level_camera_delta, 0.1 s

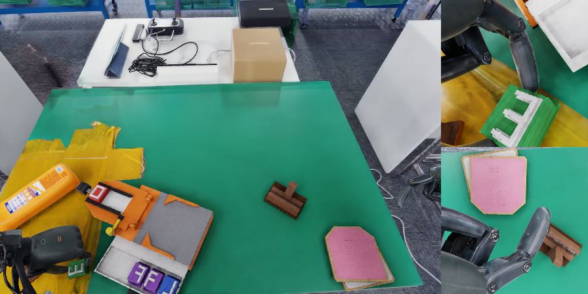R 317 380 145, -52 70 -48, -33 35 88, 62, tips 90 120 71, 58 148 148, 33 95 74, 11 104 76, -11 113 68. L -363 707 137, 5 99 -13, -96 2 -27, 40, tips 51 -124 96, 3 -140 150, -10 -96 73, -31 -98 75, -50 -97 68. Camera 734, 1 81 59, 100 -1 0

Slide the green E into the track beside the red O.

R500500500500500500499t500500500i500500500r500500500 L500500500500500500460m500500500
